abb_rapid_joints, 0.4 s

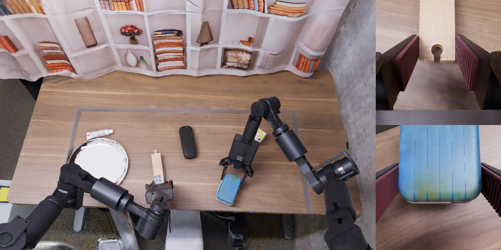R joints -50 67 77 -70 68 116 -119, 378 -204 52, -46 18 -87, 39 92 -2, 73. L joints 27 90 -12 -100 -32 108 -123, 370 95 46, 49 9 -87, 19 -98 1, 39. Camera -41 -15 1340, 47 0 -88, 1 -100 1
T_ROB_R: MoveAbsJ [-49.7,66.8,76.6,-70.3,68.0,115.6,-118.5], vmax, fine, tool0;
T_ROB_R: g_MoveTo 72.9;
T_ROB_L: MoveAbsJ [27.3,90.2,-12.0,-100.4,-31.9,108.0,-123.5], vmax, fine, tool0;
T_ROB_L: g_MoveTo 38.9;

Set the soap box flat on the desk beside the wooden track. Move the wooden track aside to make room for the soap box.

T_ROB_R: MoveAbsJ [-61.9,73.8,86.3,-89.4,64.0,102.7,-75.9], vmax, fine, tool0;
T_ROB_R: g_MoveTo 65.3;
T_ROB_L: MoveAbsJ [31.4,81.7,-10.6,-109.6,-27.9,105.1,-119.1], vmax, fine, tool0;
T_ROB_L: g_MoveTo 32.2;
